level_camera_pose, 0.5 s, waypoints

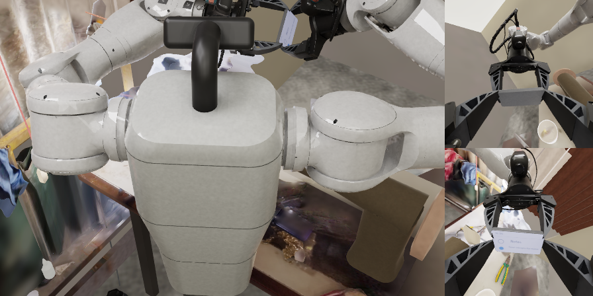R 150 677 1002, -64 58 50, 20 -50 84, 83. L 125 663 999, 96 -2 -27, -22 52 -83, 88. Camera 1093, 0 72 69, 100 0 0
R537669500436558550520450584083 L531666500596498473478552417088

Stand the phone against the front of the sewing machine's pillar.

R543667494434556549521451584068 L531666500596498474478552417090
